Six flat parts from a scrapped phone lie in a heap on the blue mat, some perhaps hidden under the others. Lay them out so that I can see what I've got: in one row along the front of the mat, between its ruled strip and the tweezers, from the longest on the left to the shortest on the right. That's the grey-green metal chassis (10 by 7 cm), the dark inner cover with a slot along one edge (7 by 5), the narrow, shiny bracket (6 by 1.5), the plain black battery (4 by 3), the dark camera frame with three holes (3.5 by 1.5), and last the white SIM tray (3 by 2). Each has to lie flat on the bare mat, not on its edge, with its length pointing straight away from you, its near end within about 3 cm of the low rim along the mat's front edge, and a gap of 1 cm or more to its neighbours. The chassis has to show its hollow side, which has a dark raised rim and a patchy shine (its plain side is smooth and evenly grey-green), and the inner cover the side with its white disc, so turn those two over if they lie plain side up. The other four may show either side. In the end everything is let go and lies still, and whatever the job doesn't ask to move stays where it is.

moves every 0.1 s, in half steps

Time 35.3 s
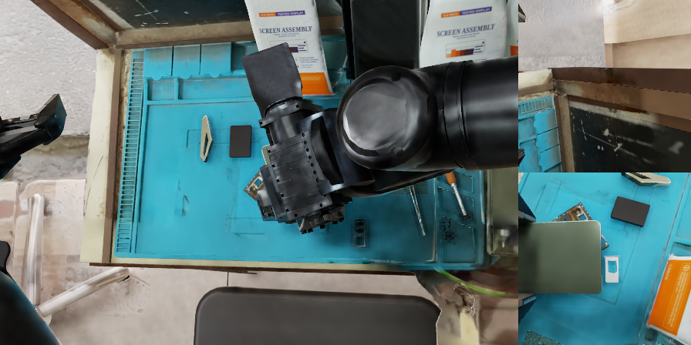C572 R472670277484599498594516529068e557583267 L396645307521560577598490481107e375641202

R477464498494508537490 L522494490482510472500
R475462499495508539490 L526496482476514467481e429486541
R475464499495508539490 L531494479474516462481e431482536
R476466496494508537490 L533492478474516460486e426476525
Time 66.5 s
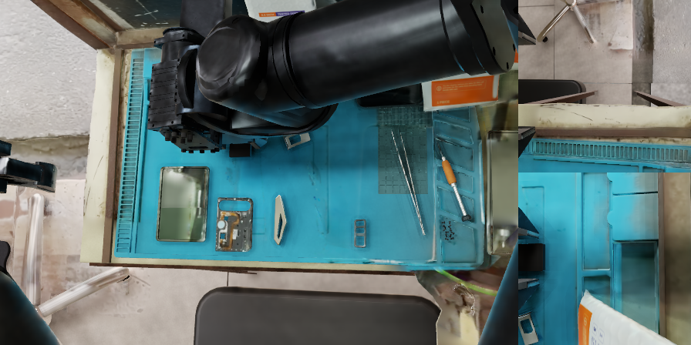C572 R450678298501600501600499497040e527587285 L385660281500600501600500498077e320578241

R499506496e501512496
R499504496500498500480
R499502496498500501480
R498500499498500501486
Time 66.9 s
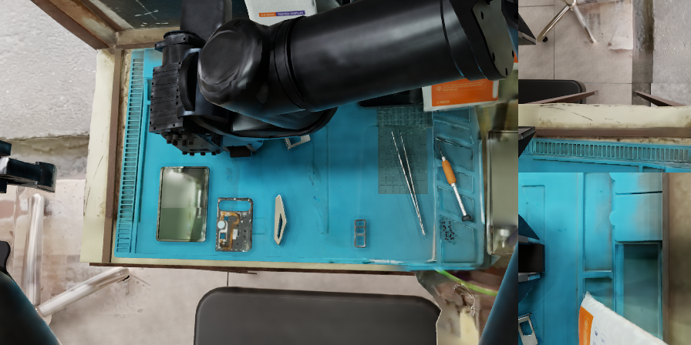C572 R450679298501600500600499498028e527589284 L385660281500600501600500498077e320578241

R498500501500500500493
R498500501500500500493
R499500498500500500493
R499488498
R499476498
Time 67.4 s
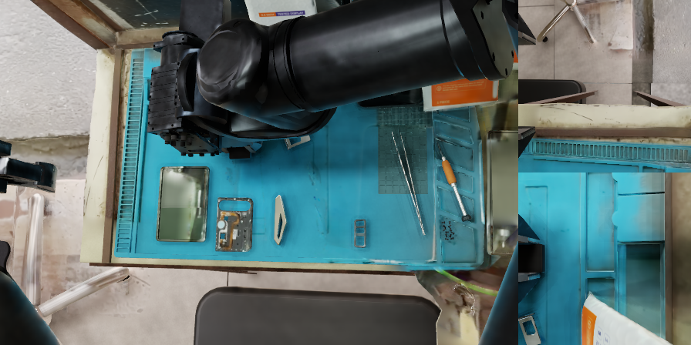C572 R450678297501600500600499498028e527588284 L385660281500600501600500498077e320578241

R499456504
R500444506
R500462508
R500486506
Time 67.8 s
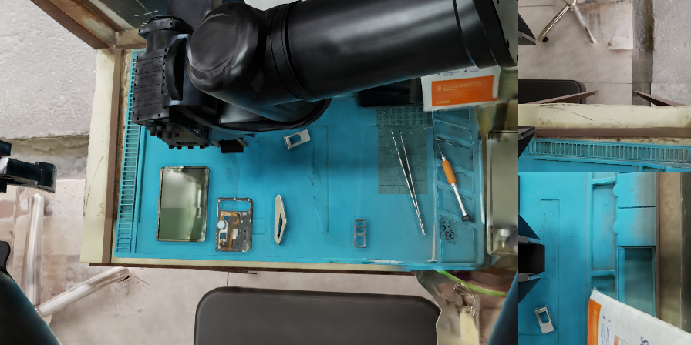C572 R450670297501600500600499498028e529585285 L385660281500600501600500498077e320578241

R501498504
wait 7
R515498485
R529496469
R543498454
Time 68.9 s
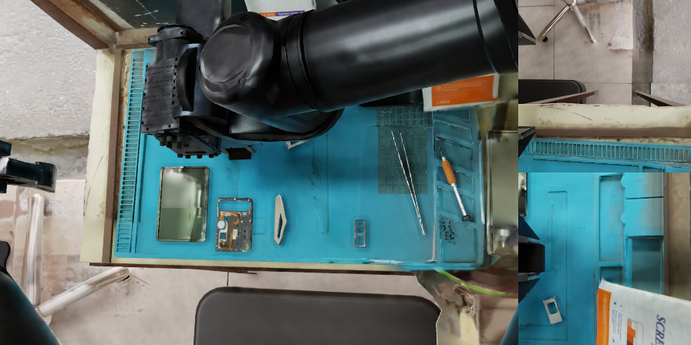C572 R453670294500600501600500497028e533585283 L385660281500600501600500498077e320578241

R549500446
R541500455
R541500453
R545502447
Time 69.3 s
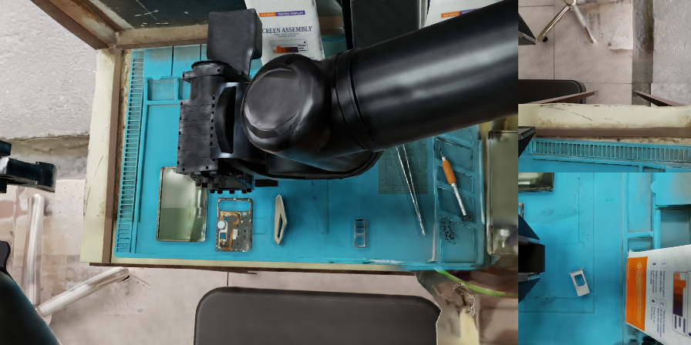C572 R462669285500600501600500498028e542584279 L385660281500600501600500498077e320578241

R542504450
R542506450
R545506447e540490474
R541508449e535490475
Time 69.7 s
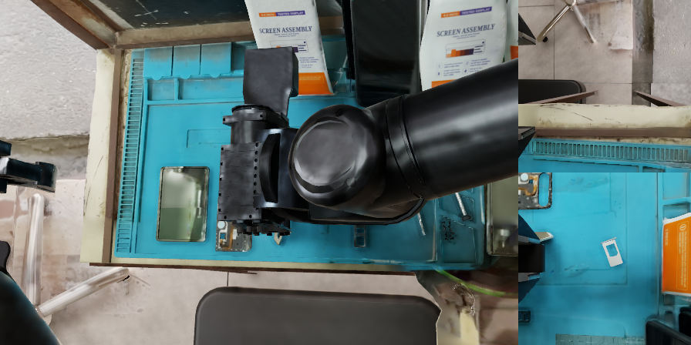C572 R471670275501600501600499498028e550584274 L385660281500600501600500498077e320578241

R533510463
R525514472
R521516473
R511512480
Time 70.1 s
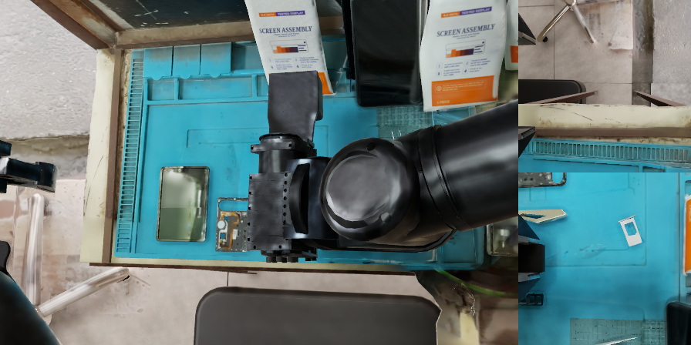C572 R476672270501600501600499498028e554584270 L385660281500600501600500498077e320578241

R503514489
R499518496
R499520496
R498514494
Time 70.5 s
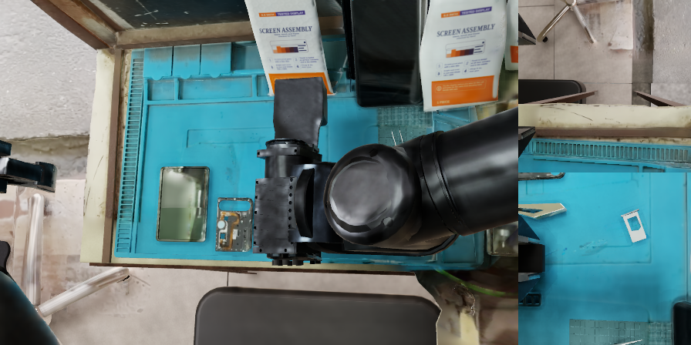C572 R476675270501600501600499497028e554585270 L385660281500600501600500498077e320578241

R498512494
R497512497e492498509
R497514497e492498509
R500508500
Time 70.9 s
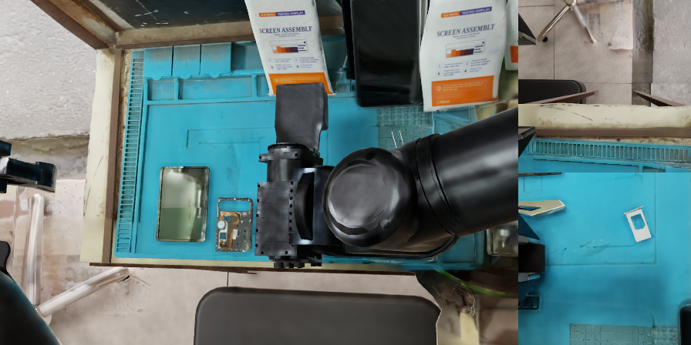C572 R476678269501600500600499497028e553585271 L385660281500600501600500498077e320578241

R498508501
R498508499
R497506497501500502514
R499504496499500502510
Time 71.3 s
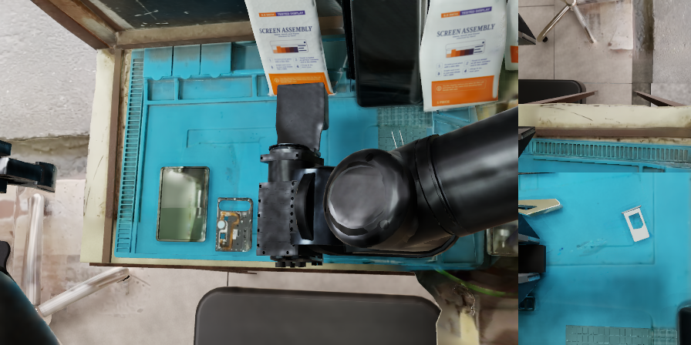C572 R476678270500600501600500497033e553585271 L385660281500600501600500498077e320578241

R499502496498500501507
hold
hold
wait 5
R500486500
